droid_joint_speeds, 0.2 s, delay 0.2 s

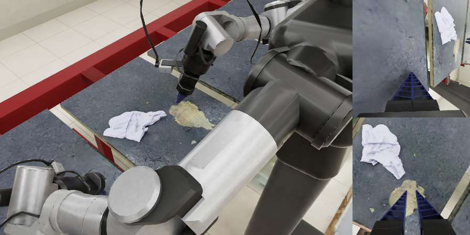R joints -61 -23 54 -98 -41 87 -48, 397 29 51, 33 21 -92, 53 -85 0, 25. L joints -15 72 -18 -59 116 75 123, 324 430 25, 21 -55 -81, -9 -84 54, 1. Camera -90 595 745, 45 -52 -73, -75 -66 0

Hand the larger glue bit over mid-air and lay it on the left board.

[-0.12, 0.14, -0.04, 0.40, -0.09, 0.07, -0.01, 0.81, 0.00, 0.00, 0.00, -0.01, 0.00, 0.00, 0.00, 1.00]
